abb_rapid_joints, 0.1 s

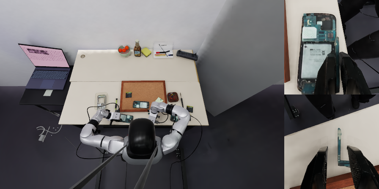R joints -87 -50 92 -6 5 -13 72, 212 -73 43, -24 4 -97, 30 95 -4, 27. L joints -31 80 -50 3 -31 -16 -66, 196 173 39, -11 -66 -75, -99 15 2, 6. Camera -46 -2 1002, 44 1 -90, 1 -100 -1
T_ROB_R: MoveAbsJ [-87.2,-49.8,92.1,-6.0,5.1,-13.1,71.5], vmax, fine, tool0;
T_ROB_R: g_MoveTo 26.5;
T_ROB_L: MoveAbsJ [-30.7,80.2,-49.6,3.4,-31.1,-15.8,-65.8], vmax, fine, tool0;
T_ROB_L: g_MoveTo 5.6;

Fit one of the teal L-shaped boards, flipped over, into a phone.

T_ROB_R: MoveAbsJ [-87.5,-50.0,91.1,-5.3,4.8,-13.3,71.1], vmax, fine, tool0;
T_ROB_R: g_MoveTo 28.1;
T_ROB_L: g_MoveTo 0.9;
